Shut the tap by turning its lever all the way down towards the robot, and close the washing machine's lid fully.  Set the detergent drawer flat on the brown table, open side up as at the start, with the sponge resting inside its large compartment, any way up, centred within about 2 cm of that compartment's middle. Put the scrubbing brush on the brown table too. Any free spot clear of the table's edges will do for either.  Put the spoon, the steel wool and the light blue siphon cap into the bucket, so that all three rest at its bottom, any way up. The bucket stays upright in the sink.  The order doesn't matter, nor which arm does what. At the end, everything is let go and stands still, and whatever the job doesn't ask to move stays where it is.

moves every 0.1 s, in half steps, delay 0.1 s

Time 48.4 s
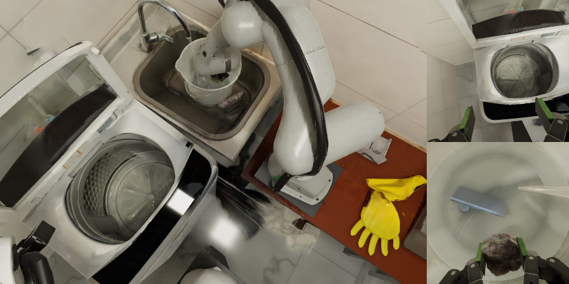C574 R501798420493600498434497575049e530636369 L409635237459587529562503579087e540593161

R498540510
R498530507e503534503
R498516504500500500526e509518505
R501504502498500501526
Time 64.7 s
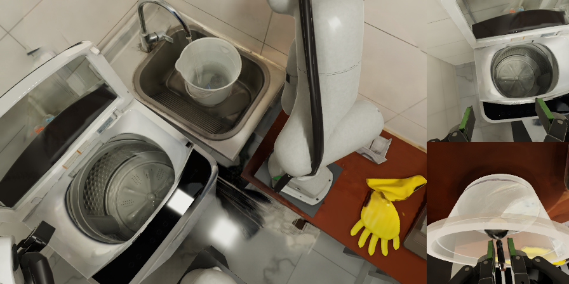C574 R606751323531579447585502553021e548593355 L409635237459587529562503579087e540593161

R498500501500500500480
R498500501500502500489
R500500500500502500492
R500500500498500501492
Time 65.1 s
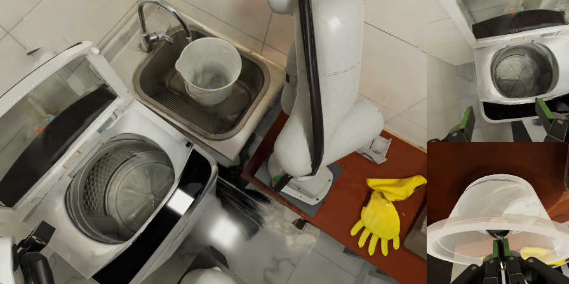C574 R605751323531579447585502552009e548593355 L409635237459587529562503579087e540593161

R500500500498500501492
hold
hold
R494472515
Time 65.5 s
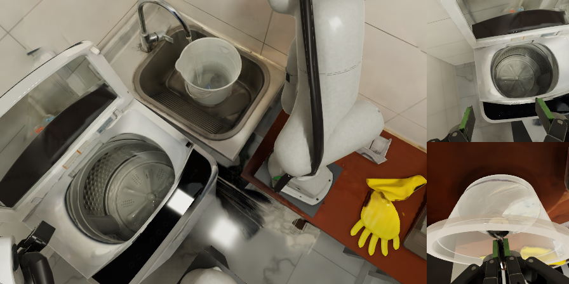C574 R605751323530579447585502552009e549591353 L409635237459587529562503579087e540593161

R487444531
R478420543
R478420540497500503492
R474440544498502501492
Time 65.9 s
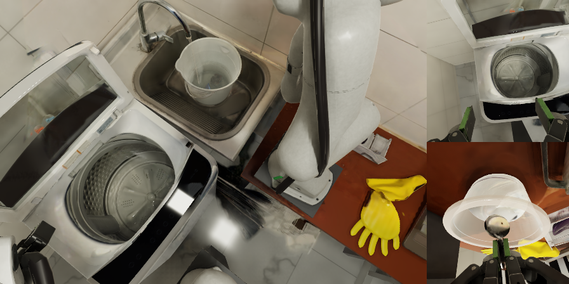C574 R602740330530579447585503552009e549580341 L409635237459587529562503579087e540593161

R468454549503502500492
R447476558508502501492
R429488565512504503492
R414508572514504504492
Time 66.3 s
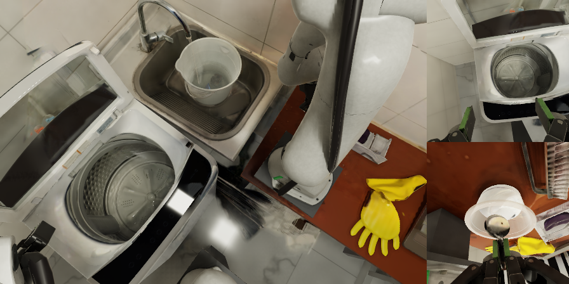C574 R592732342527582450586503551009e553572328 L409635237459587529562503579087e540593161

R408520574515504503492
R405526573515506503492
R407524572515506503492
R405516573517506505492
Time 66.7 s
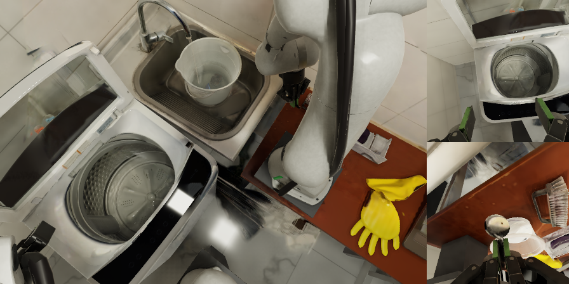C574 R573735358523588459588499548009e547574329 L409635237459587529562503579087e540593161

R404514572518506506492e476512512
R404510569516504507492
R405506571515504506492
R403506570515506506492 L497504525496508501478
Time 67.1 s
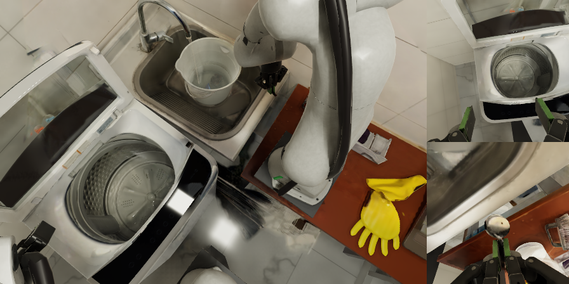C574 R552737373517594470590498544009e541576330 L409635237459587529562503579087e539592161

R399508568516506507492 L494508551493518503478
R403518568515504509492 L488512584490526503481
R404526566515504509492 L485514597488532504492
R403538565516506510492 L486514604485534504500
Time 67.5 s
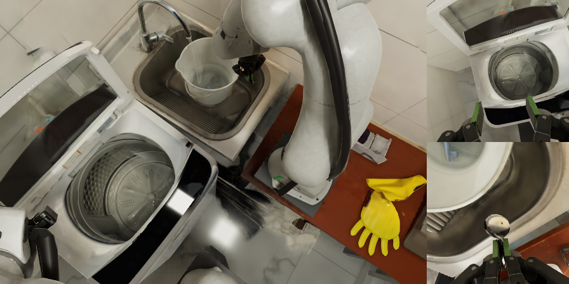C574 R531739387511597481591498541009e534580333 L408637249462588529573509568065e531586163

R405544563517506509492 L486514601487534506500
R411560556516506510492 L485514599487534506500
R413572552513506513492 L485514599487532506500
R424590540508506514492 L486514601485532504500
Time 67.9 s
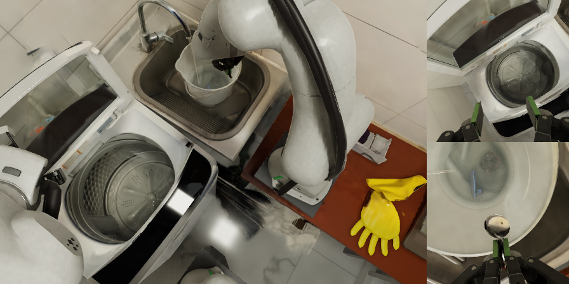C574 R511749400503600492593500537009e525591340 L405640271466589529587518546066e514574170

R432598534506506513492 L486512601485534504500
R442608521502506512492 L485514599487534506500
R449614513499506511492 L484514602487534506500
R458618505497506512492e510606567 L484514602487534506500
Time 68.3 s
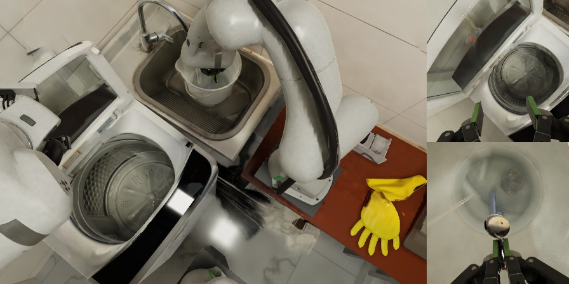C574 R498770404494600495594507533009e521608353 L403644292470591528595525520066e498567184

R463618504496504514492e519610562 L484512602485534504500
R468612502494504512492 L486514598485532504500
R468604502495504509492 L488514600485532504500
R470580501496504508492 L486514601484534505500
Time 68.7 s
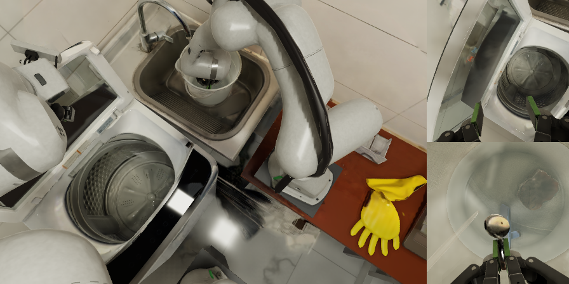C574 R491794404486599491594516528009e523629364 L401647313473593525595530492066e485565201

R479564499498502507492 L484514602484534505500
R490542503 L484512602485534504500
R493532501498502504492 L485512599485534504500
R494518499498500501518 L486512598485532504500
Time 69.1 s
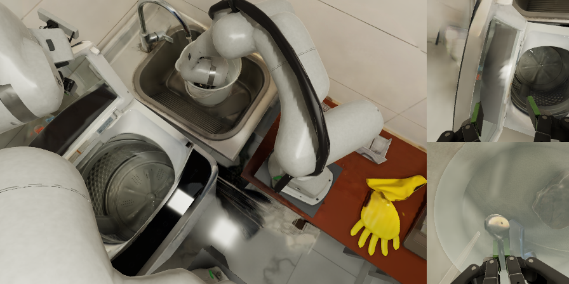C574 R487805404481598489594521526009e524642367 L398651334476595522588531465066e474570218

R497506500498500501518 L488512600487532506500
R501500502500500500518 L488510578488524504500
R504502499500500500509 L490506554491518502500
R503502497 L493498523496510501500
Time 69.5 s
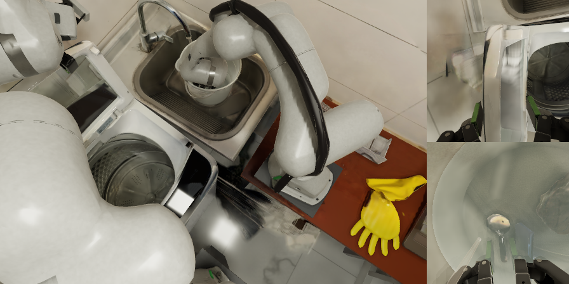C574 R486807404480597489594522526027e524644367 L396654352477596518578529445066e466578233

L498498507
hold
hold
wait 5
R509470498 L495518504
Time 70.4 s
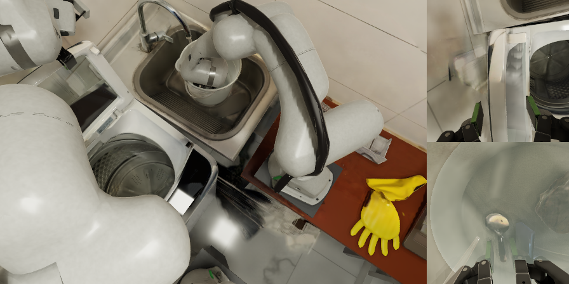C574 R486807404481597489594522526027e525643367 L396654354477596517576529442066e464580236

R517440496 L492536506
R528398490502500499500 L488552510
R530384486 L484552513
R533382484503500495500 L488542510
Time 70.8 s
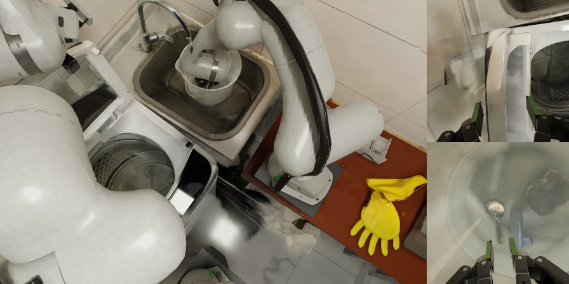C574 R490793404481598490594521526027e526630366 L394662355477596518576529442066e463581238

R532384489502500490500 L489534509
R537386491502500486500 L502518499501498502500
R535386490500500484500 L512506490503498503500
R540388486502500486500 L534496472505500509491
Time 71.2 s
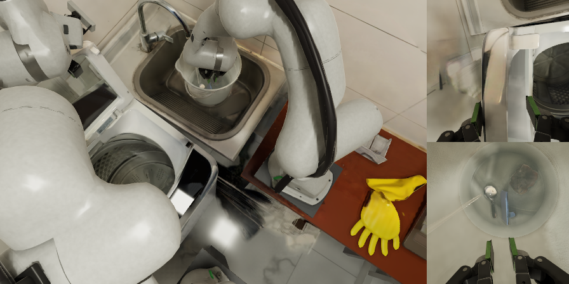C574 R496769403487599492595515527027e527607356 L393668356477596518576529443066e462582238

R546390484503500488500 L548494461506500511491
R545388479504502489500 L564500449506498511485
R544388475504502489500 L567508446508498509492
R544390472504500492500 L567514446510500512494
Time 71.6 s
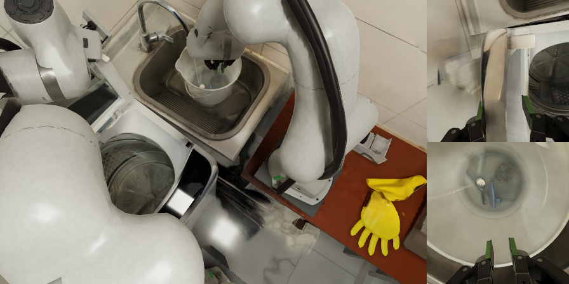C574 R505745400494600495596507527027e530588340 L403666348470593523574538444051e470575229

R547392475505500491500 L570518444508500514500
R543406481505500493500 L570522444508498514500
R535422480505500493500 L566524447510498512500
R521462488 L563530447511500514500
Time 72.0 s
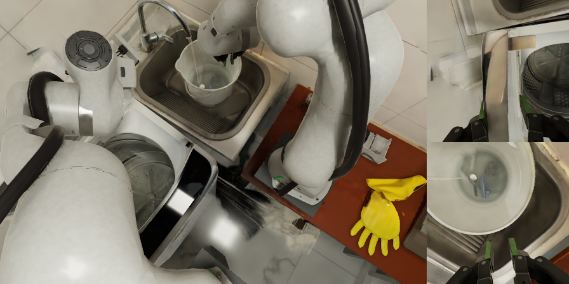C574 R513724396499600500596502528027e540574324 L418669337462588529570548447049e478568217

R509490495 L564536446513500516500
R500506500 L564542449513498516500
L558542454513498516500
L553546457511500514500
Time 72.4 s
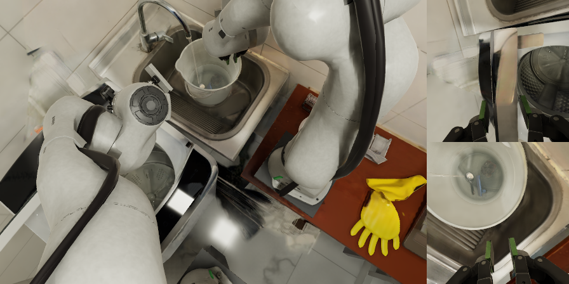C574 R515722395500600500596500528027e544572321 L433678326454581535565558451049e484566209

L550548460511500514500
L547554462510498512500
L542556466511498514500
L537562473511500514500
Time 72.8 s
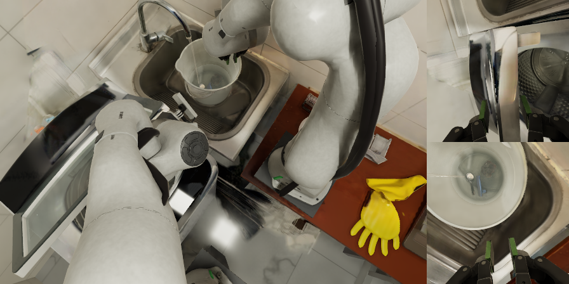C574 R515722395500600500596500527027e544572321 L446692316448575540560566454049e486566209

L535566477511500514500
L529570482511498514500
L526570484513498516500
L521570491511500514500
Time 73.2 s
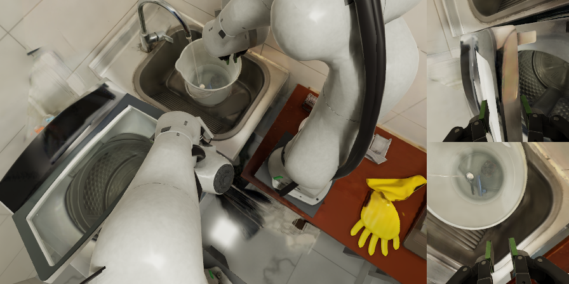C574 R515722395500600500596500527027e544572321 L455708309442569544555573458049e485568218

L516568495511500514500
L510562500512500511500
L507558502512500511500
L504550505509500511500
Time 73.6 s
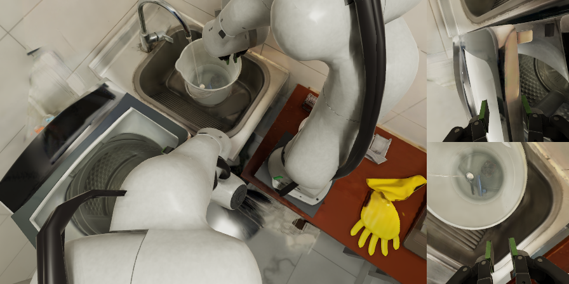C574 R515721395500600500596500527027e544572321 L460725305437562547549578462049e482575234

L501542507508498509500
L498532510508498507500
L496526511508500507500
L496518511506502508500
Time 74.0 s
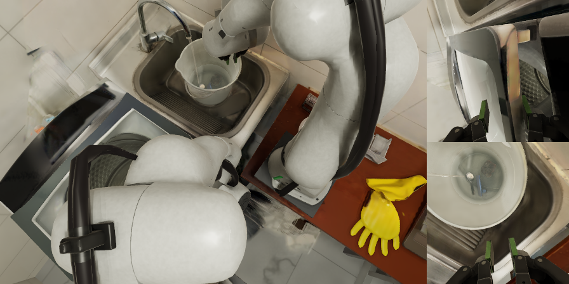C574 R515721395500600500596500527027e544572321 L461736304435558548546581465049e479584247

L494514512506500508500
L494502512505500503500
L493492513
L493484513
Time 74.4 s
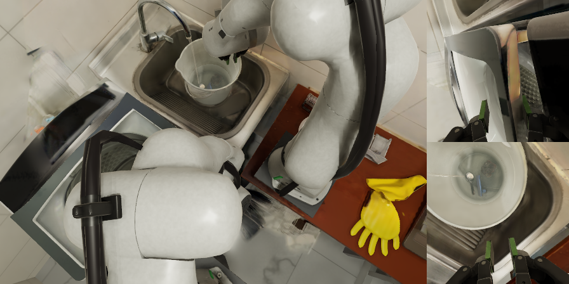C574 R515721395500600500596500527027e544572321 L461740303434556549545583466049e479588252

L493484513
L493484513
L493484513
L494484512
L494486512
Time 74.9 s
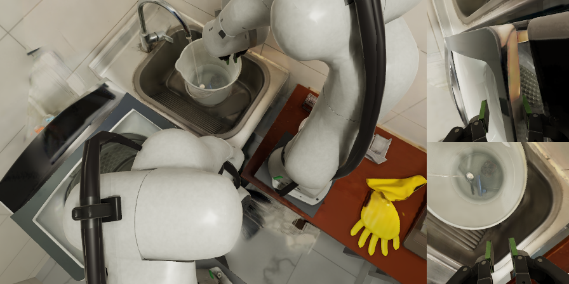C574 R515721395500600500596500527027e544572321 L461740303434557550545582466049e479588252

L493488513
L493488513
L493488513
L493488513
L493488513
L493488513
L493488513
L493488513
L493488513
L533486484
L572484452
L586470441
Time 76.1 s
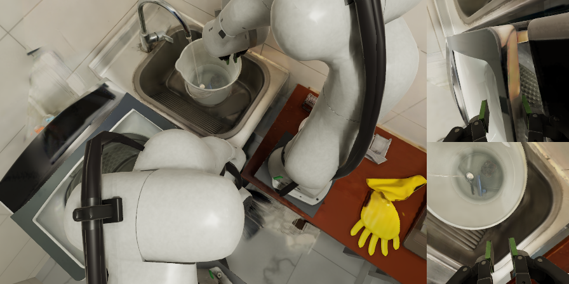C574 R515721395500600500596500527027e544572321 L465739301434556550545583467049e481587250

L561462451
L524454473
L510444484
L507466489
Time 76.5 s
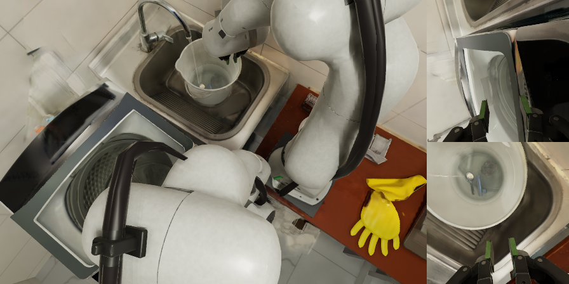C574 R515721395500600500596500527027e544572321 L475728295433553552543585468049e489580243

L504498489
L502520490
L502514496
L506510498
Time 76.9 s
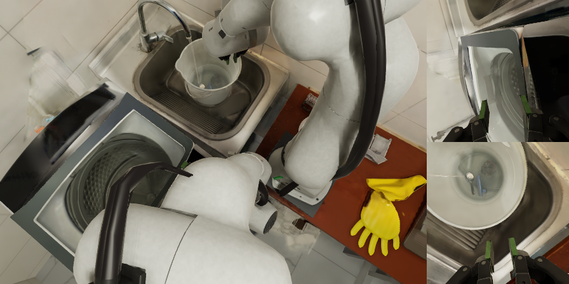C574 R515721395500600500596500527027e544572321 L475724294433554551543584468049e490576237

L505510496
L502508496
L502504499
hold
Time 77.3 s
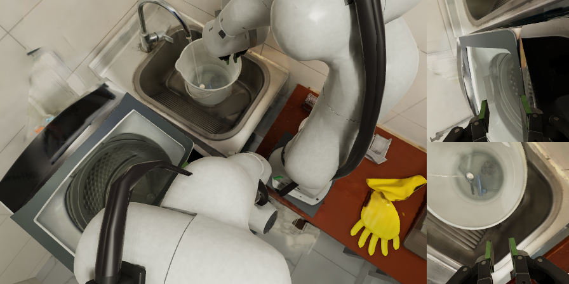C574 R515721395500600500596500527027e544572321 L476725293433554551544584467049e490576237

hold
hold
hold
hold
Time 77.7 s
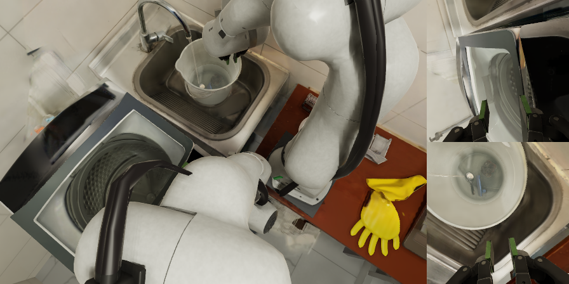C574 R515721395500600500596500527027e544572321 L476725293433555551544584467049e490576237

hold
hold
hold
hold
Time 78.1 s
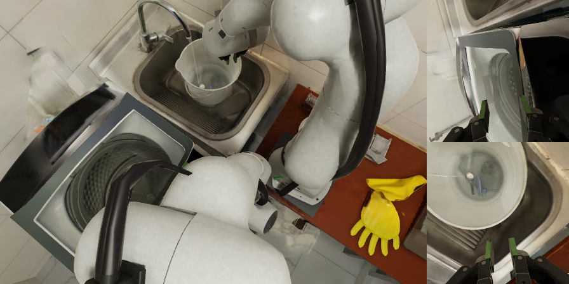C574 R515721395500600500596500527027e544572321 L476725293433555551544584467049e490576237

hold
hold
hold
hold
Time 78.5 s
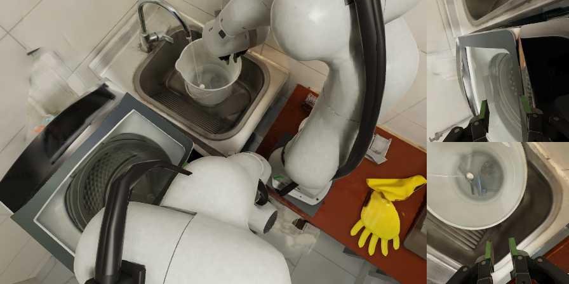C574 R515721395500600500596500527027e544572321 L476726293433555551544584467049e490576237

done
